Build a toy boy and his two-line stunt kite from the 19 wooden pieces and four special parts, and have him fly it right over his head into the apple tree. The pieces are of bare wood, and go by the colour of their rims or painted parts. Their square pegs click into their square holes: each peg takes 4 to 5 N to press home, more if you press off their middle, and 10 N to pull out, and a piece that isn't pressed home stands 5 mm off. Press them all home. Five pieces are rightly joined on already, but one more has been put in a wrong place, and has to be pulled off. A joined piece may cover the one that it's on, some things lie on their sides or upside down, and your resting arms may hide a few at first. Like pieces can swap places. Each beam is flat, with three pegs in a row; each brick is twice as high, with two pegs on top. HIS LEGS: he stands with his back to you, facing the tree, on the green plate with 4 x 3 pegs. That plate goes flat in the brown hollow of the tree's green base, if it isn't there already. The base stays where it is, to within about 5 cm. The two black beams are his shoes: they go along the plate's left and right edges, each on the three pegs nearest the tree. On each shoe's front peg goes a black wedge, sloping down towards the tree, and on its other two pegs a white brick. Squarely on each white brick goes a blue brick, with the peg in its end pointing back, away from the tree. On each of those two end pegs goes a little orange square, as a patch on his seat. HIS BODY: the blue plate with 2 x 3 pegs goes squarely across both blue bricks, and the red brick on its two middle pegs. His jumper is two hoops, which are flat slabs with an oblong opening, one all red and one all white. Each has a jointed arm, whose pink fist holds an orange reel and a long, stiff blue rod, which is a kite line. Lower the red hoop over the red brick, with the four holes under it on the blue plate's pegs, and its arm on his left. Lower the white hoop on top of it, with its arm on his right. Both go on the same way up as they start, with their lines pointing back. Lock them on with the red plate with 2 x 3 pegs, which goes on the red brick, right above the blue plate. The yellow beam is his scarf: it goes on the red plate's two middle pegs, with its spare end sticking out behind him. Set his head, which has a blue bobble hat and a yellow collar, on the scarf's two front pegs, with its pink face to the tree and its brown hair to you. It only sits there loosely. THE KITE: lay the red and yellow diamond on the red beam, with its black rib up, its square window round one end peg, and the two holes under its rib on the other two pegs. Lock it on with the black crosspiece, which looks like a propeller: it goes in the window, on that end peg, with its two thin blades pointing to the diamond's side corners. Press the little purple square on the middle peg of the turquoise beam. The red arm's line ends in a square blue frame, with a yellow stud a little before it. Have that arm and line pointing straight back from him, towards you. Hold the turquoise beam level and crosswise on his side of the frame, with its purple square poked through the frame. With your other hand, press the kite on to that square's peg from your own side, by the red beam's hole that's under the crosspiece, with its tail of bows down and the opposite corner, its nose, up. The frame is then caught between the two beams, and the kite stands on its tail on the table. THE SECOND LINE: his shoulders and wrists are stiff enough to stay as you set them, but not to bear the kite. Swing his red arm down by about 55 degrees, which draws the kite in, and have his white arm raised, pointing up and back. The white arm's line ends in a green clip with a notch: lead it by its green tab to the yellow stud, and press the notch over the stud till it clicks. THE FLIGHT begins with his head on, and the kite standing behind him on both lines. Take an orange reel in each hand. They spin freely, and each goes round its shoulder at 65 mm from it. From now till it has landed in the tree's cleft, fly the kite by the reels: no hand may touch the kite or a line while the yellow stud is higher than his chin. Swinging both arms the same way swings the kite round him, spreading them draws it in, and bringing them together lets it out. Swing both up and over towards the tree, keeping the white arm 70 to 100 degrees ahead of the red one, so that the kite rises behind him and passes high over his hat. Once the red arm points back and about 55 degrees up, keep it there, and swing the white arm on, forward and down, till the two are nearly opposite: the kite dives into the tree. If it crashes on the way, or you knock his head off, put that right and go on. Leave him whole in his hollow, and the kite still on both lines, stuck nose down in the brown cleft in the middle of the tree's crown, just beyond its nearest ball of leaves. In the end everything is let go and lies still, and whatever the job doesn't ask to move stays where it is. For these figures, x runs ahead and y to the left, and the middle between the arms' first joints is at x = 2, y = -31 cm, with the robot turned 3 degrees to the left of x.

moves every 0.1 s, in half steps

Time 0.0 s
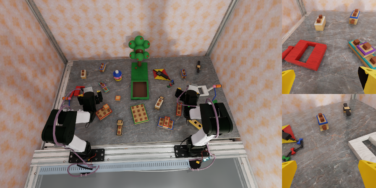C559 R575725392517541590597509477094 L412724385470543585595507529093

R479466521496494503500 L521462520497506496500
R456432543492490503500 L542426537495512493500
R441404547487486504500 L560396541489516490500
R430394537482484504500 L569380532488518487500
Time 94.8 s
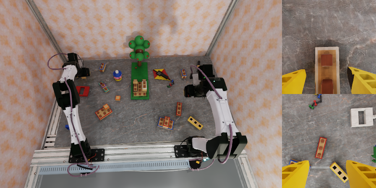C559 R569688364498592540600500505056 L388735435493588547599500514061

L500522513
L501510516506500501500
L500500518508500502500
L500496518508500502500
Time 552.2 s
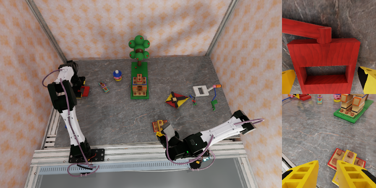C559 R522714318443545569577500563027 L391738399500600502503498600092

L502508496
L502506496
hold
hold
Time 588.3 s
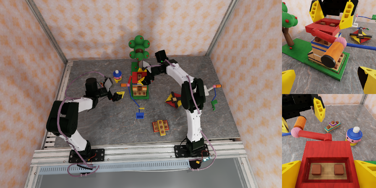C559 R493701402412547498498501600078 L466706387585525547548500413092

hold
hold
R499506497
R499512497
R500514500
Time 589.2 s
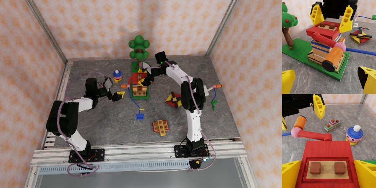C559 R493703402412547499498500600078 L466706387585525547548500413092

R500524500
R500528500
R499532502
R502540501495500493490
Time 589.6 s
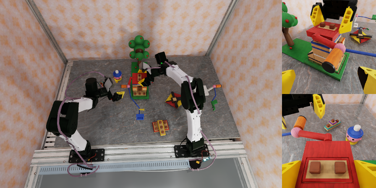C559 R493704402412547499498499600078 L466706387585525547548500413092

R504546500492502489490
R505554498491504487490
R508558497487504485490
R510560498488506483490
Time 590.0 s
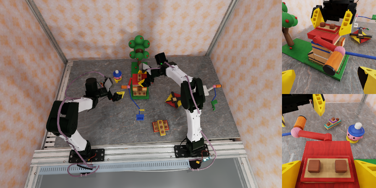C559 R493706402412548498498500600078 L466706387585525547548500413092

R513566497486506479490
R513562497487506480490
R513558497487506482490
R508538497490504488490
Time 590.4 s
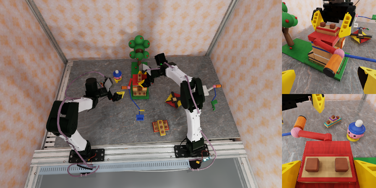C559 R493707402413549498498501600078 L466706387585525547548500413092

R503526499495502493490
R503520499495502493490
R500516500496500496490
R500516500496500496490
R500516500496500496490
R500516500496500496490
R500516500496502496490
R500516500496502496490
R500516500496502496490
R500516500496502496490
R500516500496500496490
R502516501496502496490
R500516500496502496490
R503514499496502494490
R503514499496502494490
R502514501496502494490
R502514501496502496490
R502514501496502496490
R503514499496502494490
R503514499496502494490
R502514501496502496490
R502514501496502496490
R500506500499500497516
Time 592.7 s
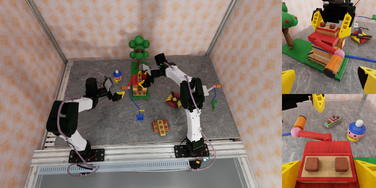C559 R493708402413548498498501600078 L466706387585525547548500413092

R500500500500500500516
R500500500500500500514
hold
R513462502504500502500
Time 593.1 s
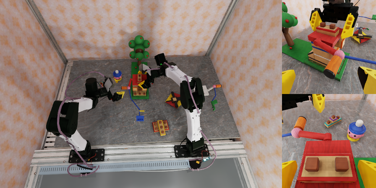C559 R493708402413549498498501600092 L466706387585525547548500413092

R526422502510500503500
R539404502510500503500
R547392501510500503500
R547402495503506499500
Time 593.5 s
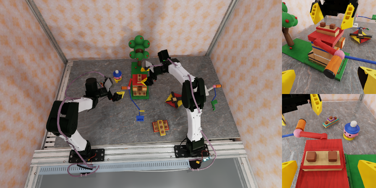C559 R497703404413549499499501600092 L466706387585525547548500413092

R545410487496512496500
R544426484487522489500
R546436489481530484500
R549444495479538480500
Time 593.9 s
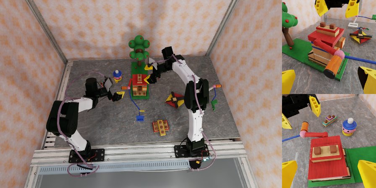C559 R503696403416553502508509599092 L466706387585525547548500413092

R554450500478542478500
R556452499478544478500
R558450500479546479500
R559450498481548479500
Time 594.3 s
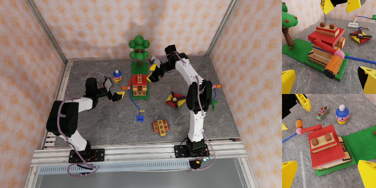C559 R510695404423563509528521594092 L466706387585525547548500413092

R562450497481548479500
R561464499481548479500
R562480502479548479500
R561500508478550478500
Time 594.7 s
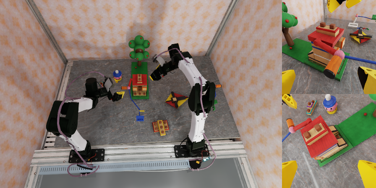C559 R517695404432572515548529583092 L466706387585525547548500413092

R562512511478550478500
R563520513478552478500
R564530514478552478500
R566534511478552478500
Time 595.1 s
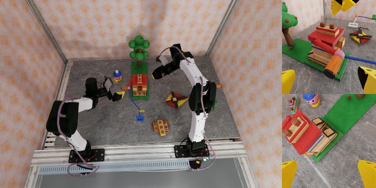C559 R524700407442579520567533566092 L466706387585525547548500413092

R567536509478552478500
R569534510479554479500
R569532510479554479500
R572532509482556478500
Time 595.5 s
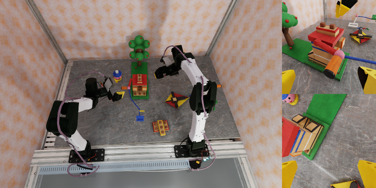C559 R532704408454586523583533545092 L466706387585525547548500413092

R572532509482556478500
R573536505482556478500
R573532505485556477500
R575534502485556477500
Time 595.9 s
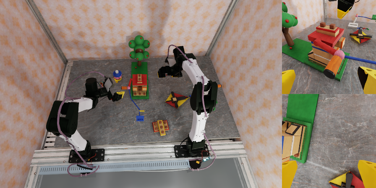C559 R540709409467591525593528522092 L466706387585525547548500413092

R577534503487556478500
R578532501487558476500
R580532502489558477500
R580530500490558475500
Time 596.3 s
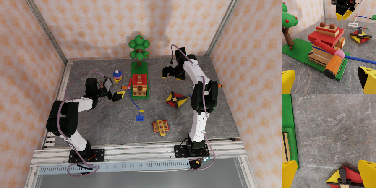C559 R548712409479595525598522497092 L466706387585525547548500413092

R579530499492558476500
R581528498493558474500
R581528498495558475500
R582526496495558473500
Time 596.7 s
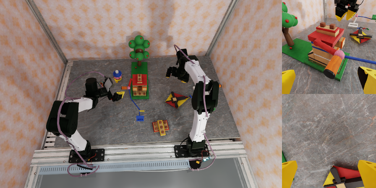C559 R557715409493597524595514472092 L466706387585525547548500413092

R583528495495560473500
R584526493498560472500
R585524491499558470500
R585522491502558470500
